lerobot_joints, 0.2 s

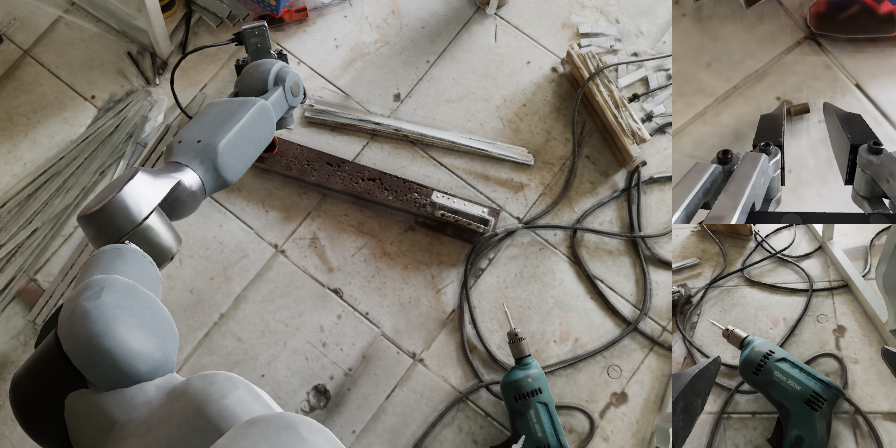R joints -113 71 28 122 13 -14 2, 301 -205 229, 80 14 -58, 16 -99 -3, 101. L joints 43 -61 -18 -38 -70 12 -35, 490 612 19, 31 50 -81, 85 -52 1, 25. Camera 110 35 1441, 17 17 -97, 70 -71 0
{"right_j1.pos": -113.5, "right_j2.pos": 71.2, "right_j3.pos": 27.6, "right_j4.pos": 122.2, "right_j5.pos": 12.8, "right_j6.pos": -13.5, "right_j7.pos": 2.0, "right_grip.pos": 100, "left_j1.pos": 43.2, "left_j2.pos": -60.8, "left_j3.pos": -17.9, "left_j4.pos": -38.5, "left_j5.pos": -69.8, "left_j6.pos": 11.9, "left_j7.pos": -35.1, "left_grip.pos": 24}

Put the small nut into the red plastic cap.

{"right_j1.pos": -113.5, "right_j2.pos": 71.2, "right_j3.pos": 27.6, "right_j4.pos": 122.2, "right_j5.pos": 12.8, "right_j6.pos": -13.5, "right_j7.pos": 2.0, "right_grip.pos": 100, "left_j1.pos": 41.2, "left_j2.pos": -61.4, "left_j3.pos": -17.1, "left_j4.pos": -34.0, "left_j5.pos": -69.1, "left_j6.pos": 11.2, "left_j7.pos": -33.1, "left_grip.pos": 23}
